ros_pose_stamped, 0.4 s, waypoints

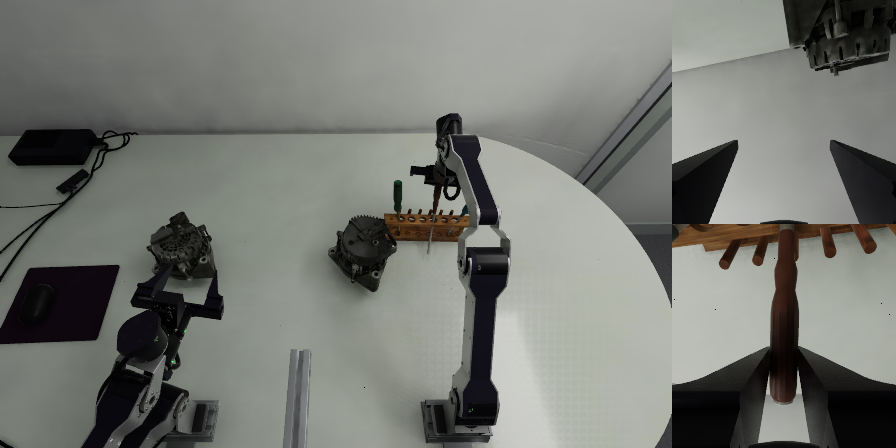R 557 -314 154, 40 -13 -91, 17 98 -6, 18. L 248 260 229, 98 -6 -17, 9 98 17, 88. Camera -82 -33 888, 57 0 -82, 0 -100 0
right_pose: {position: {x: 0.5567, y: -0.3143, z: 0.1543}, orientation: {x: 0.077, y: 0.974, z: -0.050, w: 0.209}}
right_gripper: {position: 0.0185}
left_pose: {position: {x: 0.2475, y: 0.2598, z: 0.2293}, orientation: {x: 0.090, y: 0.758, z: 0.035, w: 0.645}}
left_gripper: {position: 0.0878}

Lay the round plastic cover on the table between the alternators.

right_pose: {position: {x: 0.5348, y: -0.3144, z: 0.2470}, orientation: {x: 0.084, y: 0.900, z: -0.058, w: 0.423}}
right_gripper: {position: 0.0000}
left_pose: {position: {x: 0.2476, y: 0.2599, z: 0.2294}, orientation: {x: 0.090, y: 0.758, z: 0.035, w: 0.645}}
